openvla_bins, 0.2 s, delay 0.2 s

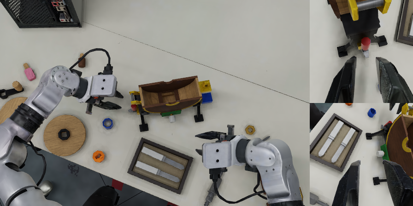R 103 93 788, -70 -4 71, -2 -100 -8, 26. L -95 -4 895, 72 28 64, -10 95 -30, 24. Camera 942, 0 -30 -95

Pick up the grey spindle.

123 140 135 128 104 159 83 128 128 128 128 128 128 76
